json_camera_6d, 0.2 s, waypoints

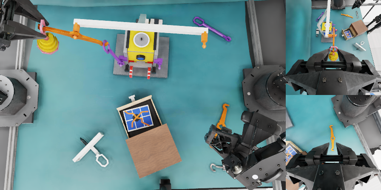R 264 116 652, 22 -28 94, 90 43 -8, 26. L -240 -158 509, 68 18 71, -5 98 -20, 28. Camera 778, 0 -20 -98
{"right": {"position": [0.264, 0.116, 0.652], "rotation": [0.379, -0.859, -0.345, 0.900, 0.429, -0.080], "gripper": 0.026}, "left": {"position": [-0.240, -0.158, 0.509], "rotation": [0.730, -0.104, -0.676, -0.047, 0.978, -0.201], "gripper": 0.028}}

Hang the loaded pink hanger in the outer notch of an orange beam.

{"right": {"position": [0.264, 0.117, 0.652], "rotation": [0.379, -0.859, -0.343, 0.900, 0.429, -0.079], "gripper": 0.026}, "left": {"position": [-0.240, -0.158, 0.519], "rotation": [0.730, -0.115, -0.673, -0.038, 0.977, -0.209], "gripper": 0.017}}
